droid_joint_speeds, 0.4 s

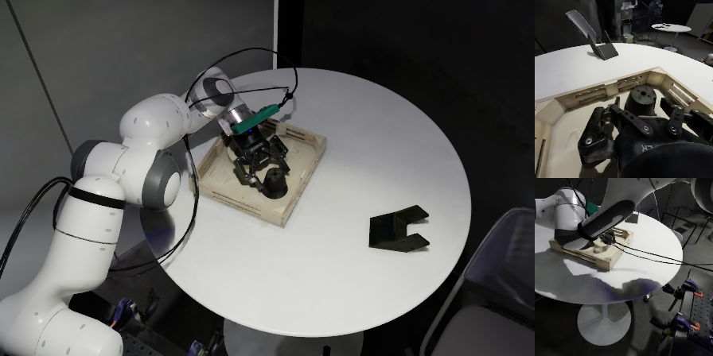R joints 12 56 0 -66 -48 84 -47, 657 -78 36, -30 -81 -50, -94 34 1, 84. Camera -121 -517 1220, 52 31 -80, 52 -86 0

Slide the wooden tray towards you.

[0.00, -0.13, 0.02, 0.06, 0.17, -0.10, 0.10, 0.00]
